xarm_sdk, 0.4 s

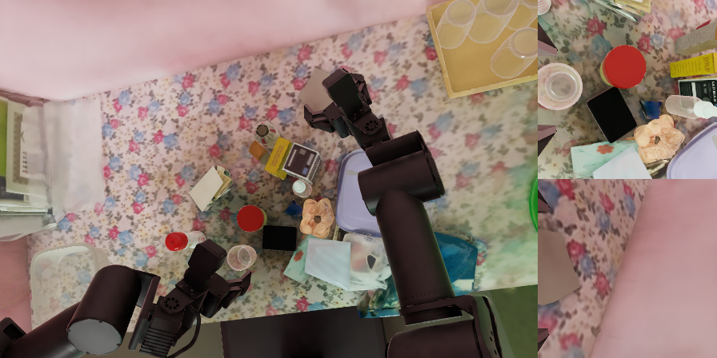R 547 -240 54, 74 37 -56, 45 -89 0, 98. L 213 2 98, 31 -28 -91, -66 -75 1, 65. Camera 259 -257 870, 15 20 -97, -14 -97 -22
right.set_servo_cartesian([546.5, -240.3, 54.0, 179.5, -55.7, 27.3])
right.set_gripper_position(780)
left.set_servo_cartesian([212.8, 1.8, 98.3, 179.3, -24.6, -41.0])
left.set_gripper_position(518)

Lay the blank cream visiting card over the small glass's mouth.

right.set_servo_cartesian([546.6, -240.2, 54.1, 179.5, -55.7, 27.2])
left.set_servo_cartesian([281.7, 1.7, 125.2, 180.1, -18.3, -43.5])
left.set_gripper_position(525)
